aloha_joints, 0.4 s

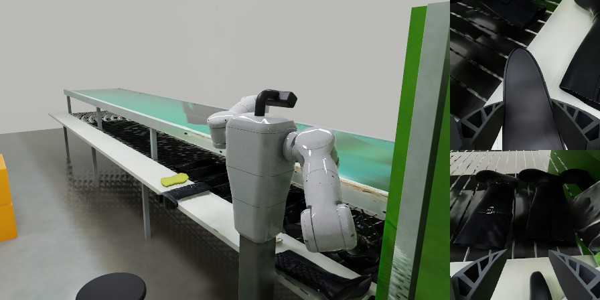R joints -156 -54 92 -136 39 11 -35, 241 -282 111, 76 -13 -64, -17 -99 0, 53. L joints -16 -70 85 -128 -84 -26 27, 241 84 84, 24 -54 -81, -91 -41 0, 58. Camera -867 -767 785, 65 72 -25, 75 -67 0
[-0.286, -1.219, 1.479, -2.236, -1.464, -0.448, 0.470, 0.65, -2.727, -0.937, 1.601, -2.379, 0.681, 0.185, -0.605, 0.59]

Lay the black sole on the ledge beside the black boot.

[-0.205, -1.203, 1.418, -2.257, -1.534, -0.462, 0.598, 0.19, -2.727, -0.937, 1.601, -2.379, 0.681, 0.185, -0.605, 0.60]
